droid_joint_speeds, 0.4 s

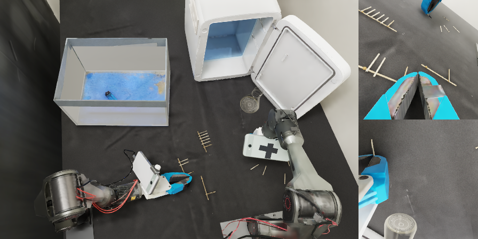R joints -17 94 -62 0 62 -35, 307 -329 13, 1 0 -100, 11 99 0, 1. L joints 6 106 -13 1 -61 105, 149 -66 20, 34 -82 -46, -70 -55 46, 0. Camera 20 -30 968, 36 1 -93, 7 -100 1

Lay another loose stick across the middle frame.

[0.51, -0.10, 0.03, 0.01, 0.05, 1.01, 1.00, 0.00, 0.00, 0.00, 0.00, 0.00, 0.00, 1.00]
